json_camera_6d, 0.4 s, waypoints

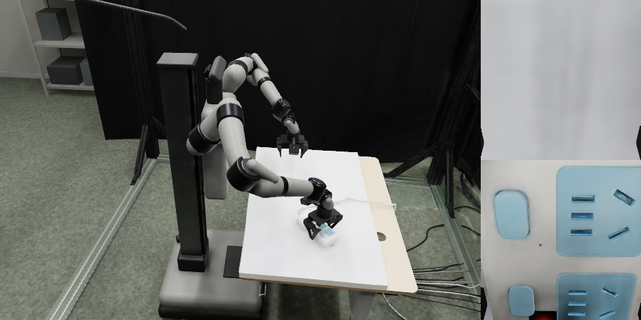R 300 267 1463, -1 82 57, 83 -31 46, 89. L 230 -22 1793, -2 81 59, -100 -5 4, 89. Base. Camera 1066, 0 -83 -56
{"right": {"position": [0.300, 0.267, 1.463], "rotation": [-0.557, -0.474, 0.682, 0.830, -0.310, 0.463], "gripper": 0.089}, "left": {"position": [0.230, -0.022, 1.793], "rotation": [-0.059, 0.583, -0.810, -0.998, -0.049, 0.037], "gripper": 0.089}, "base": [0.000, 0.000, 0.000]}

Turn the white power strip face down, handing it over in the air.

{"right": {"position": [0.301, 0.269, 1.463], "rotation": [-0.557, -0.473, 0.683, 0.831, -0.311, 0.462], "gripper": 0.086}, "left": {"position": [0.230, -0.022, 1.793], "rotation": [-0.059, 0.583, -0.810, -0.998, -0.049, 0.037], "gripper": 0.089}, "base": [0.000, 0.000, 0.000]}
